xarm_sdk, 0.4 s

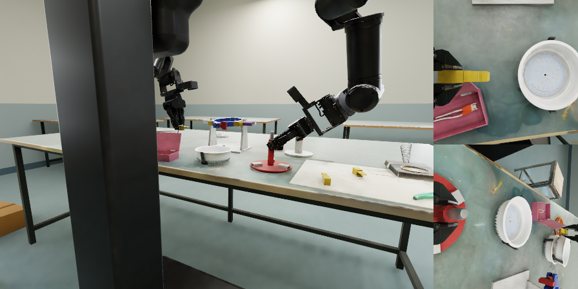R 258 -273 78, -12 81 -57, 99 14 0, 20. L 262 134 124, -1 -21 -98, -100 8 0, 16. Camera -479 -451 212, 87 47 -18, 47 -88 0
right.set_servo_cartesian([258.5, -273.0, 77.7, 179.8, -55.1, 98.4])
right.set_gripper_position(162)
left.set_servo_cartesian([262.3, 133.7, 124.0, -179.8, -12.1, -94.7])
left.set_gripper_position(125)

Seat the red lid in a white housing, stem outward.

right.set_servo_cartesian([258.3, -267.7, 107.4, 180.2, -54.9, 96.3])
right.set_gripper_position(0)
left.set_servo_cartesian([262.4, 133.7, 124.0, -179.8, -12.1, -94.8])
left.set_gripper_position(0)
